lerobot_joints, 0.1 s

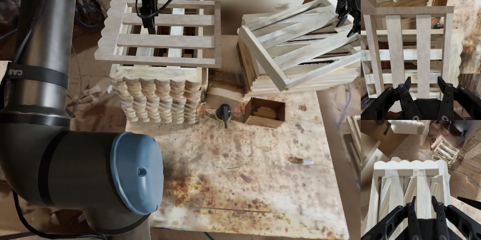R joints -64 -130 -37 -101 74 89, 775 -304 319, 13 -26 -96, -89 -45 0, 47. L joints -90 -125 -37 -107 92 90, 722 325 371, 0 0 -100, -100 1 0, 74. Camera 194 203 829, 40 4 -91, 5 -100 -2
{"right_j1.pos": -63.8, "right_j2.pos": -130.2, "right_j3.pos": -37.3, "right_j4.pos": -101.4, "right_j5.pos": 74.1, "right_j6.pos": 88.9, "right_grip.pos": 53, "left_j1.pos": -89.8, "left_j2.pos": -125.3, "left_j3.pos": -36.6, "left_j4.pos": -107.1, "left_j5.pos": 91.5, "left_j6.pos": 90.4, "left_grip.pos": 85}

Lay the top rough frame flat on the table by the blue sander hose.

{"right_j1.pos": -63.8, "right_j2.pos": -130.1, "right_j3.pos": -37.3, "right_j4.pos": -101.4, "right_j5.pos": 74.1, "right_j6.pos": 88.9, "right_grip.pos": 54, "left_j1.pos": -92.9, "left_j2.pos": -125.9, "left_j3.pos": -37.7, "left_j4.pos": -101.7, "left_j5.pos": 88.1, "left_j6.pos": 83.1, "left_grip.pos": 85}
